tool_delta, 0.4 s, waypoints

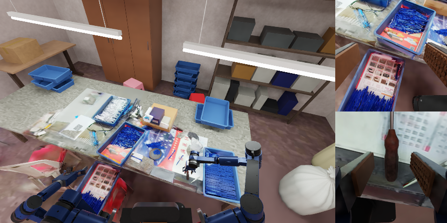R 221 1251 508, 0 100 1, 100 0 -6, 46. L -544 962 414, 6 64 77, 99 -11 1, 75. Camera 1298, 2 71 71, 100 -3 0

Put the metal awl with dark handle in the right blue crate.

R498499528500500500502 L500500500500500500500
